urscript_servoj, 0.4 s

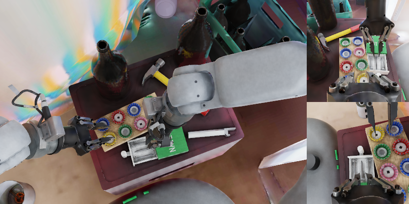R joints 53 44 -105 122 75 -37 -22, 296 -70 374, -11 37 -92, 98 -10 -16, 12. L joints -51 -38 102 -117 -67 17 26, 355 13 425, 0 -64 -77, -100 0 0, 27. Camera 136 -25 1389, 25 -10 -96, -36 -93 0
servoj([0.9336, 0.7681, -1.8354, 2.1211, 1.3053, -0.6497, -0.3777]) # right
rq_move(222) # right
servoj([-0.8835, -0.6703, 1.7881, -2.0403, -1.1653, 0.2940, 0.4479]) # left
rq_move(183) # left

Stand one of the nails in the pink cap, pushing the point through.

servoj([0.9429, 0.8162, -1.8800, 2.1155, 1.3335, -0.6141, -0.3398]) # right
rq_move(221) # right
rq_move(182) # left
